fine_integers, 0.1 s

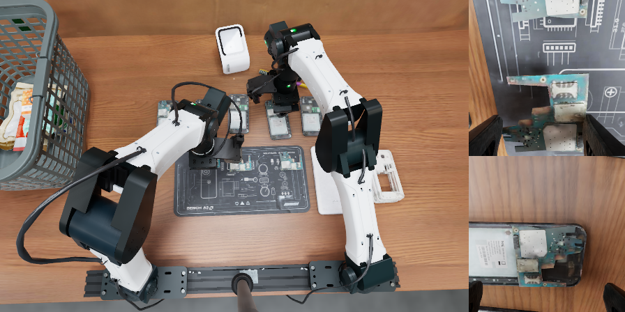R 470 -111 47, -2 -1 -100, 100 7 -2, 81. L 308 102 48, 2 0 -100, -100 0 -2, 53. Camera 63 32 783, 32 -1 -95, -3 -100 0
47040,-11080,4665,-21276,-22926,317,8091,30791,10240,4783,-22094,22144,-123,5341

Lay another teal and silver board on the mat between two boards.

47747,-9989,3868,-21426,-23012,-95,8150,30547,8968,4066,-22190,21975,-225,4618
